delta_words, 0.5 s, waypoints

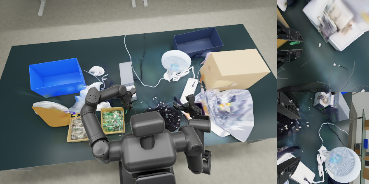R 302 1135 512, -33 59 74, 92 2 40, 108. L -115 1320 507, 1 100 0, 87 -1 -50, 27. Camera 1351, -2 89 45, 100 2 0

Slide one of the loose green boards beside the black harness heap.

L left 9 down 17 near 5 cw 2 open 1
